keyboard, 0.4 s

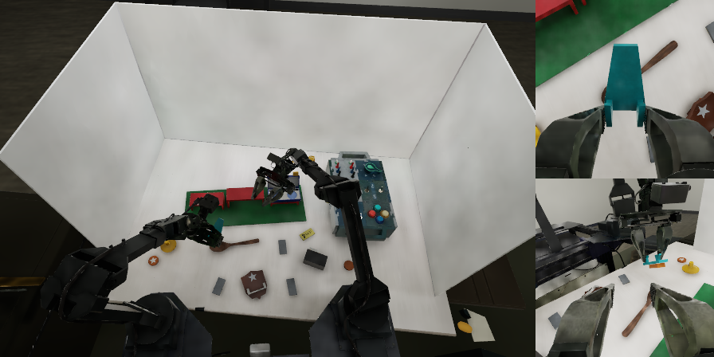R -24 869 519, -61 13 -78, -77 15 62, 41. L -181 927 409, 23 95 22, 88 -10 -47, 38. Camera 1059, 0 82 57, 100 -1 0

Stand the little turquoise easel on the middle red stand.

R> a15 f5 s5 k1 q3 j2 x1 L> d26 r20 w10 i5 e1 l4 x38
